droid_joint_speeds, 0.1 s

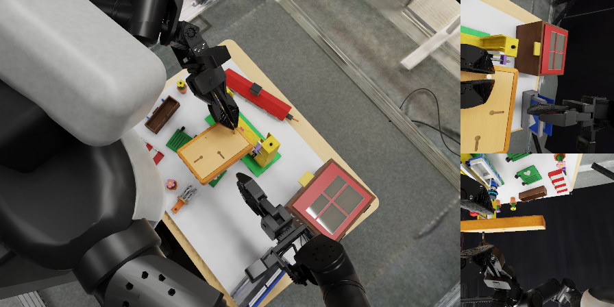R joints -81 -69 135 -102 57 -28 -46, 229 -132 283, 0 97 -22, 11 22 97, 46. L joints -20 49 -44 -126 29 44 -41, 305 -8 286, -4 -80 -60, -99 -7 15, 6. Camera 117 -236 1142, 15 19 -97, 78 -62 0

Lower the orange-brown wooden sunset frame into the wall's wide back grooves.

[0.08, 0.09, -0.01, 0.08, -0.07, 0.05, -0.14, 0.50, -0.07, -0.02, 0.02, 0.04, 0.02, 0.05, -0.05, 1.00]
